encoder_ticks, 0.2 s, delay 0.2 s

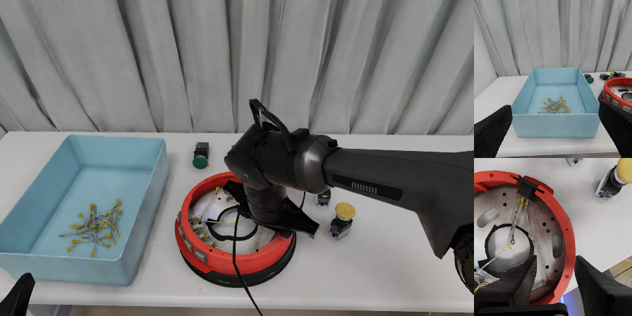R joints 41 115 -83 -18 60 83, 344 -77 95, 26 -16 -95, -56 -83 -1, 45. L joints -3 0 2 7 13 -8, 185 285 195, 99 -3 -13, -3 -100 -1, 101. Camera -2 -16 552, 75 0 -66, -1 -100 -1
2520,3354,1102,1840,2731,2997,45,2014,2045,2067,2123,2191,1955,101

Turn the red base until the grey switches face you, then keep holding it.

2512,3341,1108,1816,2751,2995,45,2014,2045,2067,2123,2191,1955,101
